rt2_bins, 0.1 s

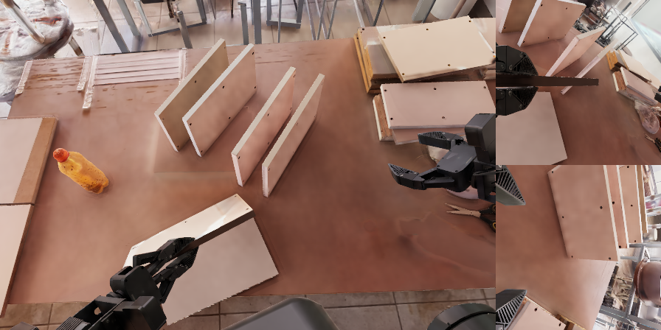R 368 -437 191, 73 32 -60, 40 -92 -1, 103. L 316 75 201, 47 -70 -53, -82 -13 -56, 15. Camera 137 -37 871, 42 -8 -90, -32 -95 -6

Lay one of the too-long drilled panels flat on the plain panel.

0 128 128 128 128 128 128 0 124 127 127 129 123 124 255
